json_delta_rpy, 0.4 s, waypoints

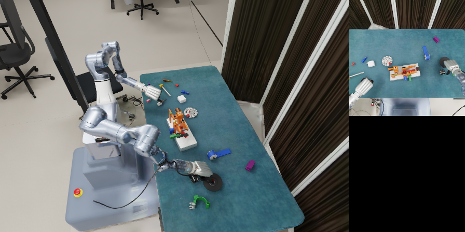R 433 -343 69, -27 30 -92, 96 16 -22, 56, tips -25 89 117, -39 135 135, -34 78 77, -48 82 64, -65 80 58. L 318 306 59, 35 26 -90, 65 -76 3, 43, tips -4 94 122, 12 127 148, 13 82 71, 32 78 72, 49 80 66. Camera 225 -829 1142, 12 65 -75, 98 -19 -1

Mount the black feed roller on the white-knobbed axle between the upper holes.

{"right": {"position": {"x": 0.1, "y": -0.1, "z": -0.1}, "rotation": {"roll": 0.1, "pitch": 0.0, "yaw": -0.1}, "grip": 0.59, "thumb": {"thumb_x": 0.2, "thumb_y": 0.6, "thumb_z": -0.6}, "index": {"index_x": 0.0, "index_y": -0.4, "index_z": 0.0}, "middle": {"middle_x": 0.1, "middle_y": 0.0, "middle_z": -0.1}}, "left": {"position": {"x": 0.9, "y": -10.4, "z": -27.7}, "rotation": {"roll": 0.0, "pitch": 0.0, "yaw": 0.1}, "grip": 0.48, "thumb": {"thumb_x": 0.0, "thumb_y": 0.3, "thumb_z": -0.3}, "index": {"index_x": 0.0, "index_y": -0.1, "index_z": 0.0}}}
